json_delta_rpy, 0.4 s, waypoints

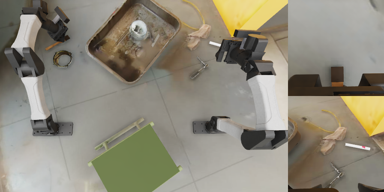R 331 -434 228, 74 -2 -68, -2 -100 0, 73. L 526 435 23, 23 -32 -92, -79 -61 2, 20. Camera -44 12 943, 24 -7 -97, -1 -100 7

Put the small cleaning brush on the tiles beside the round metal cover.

{"right": {"position": {"x": -0.1, "y": 0.0, "z": -0.2}}, "left": {"position": {"x": 3.7, "y": 0.9, "z": -10.8}, "rotation": {"roll": 0.9, "pitch": -1.1, "yaw": -0.6}, "grip": 0.00}}
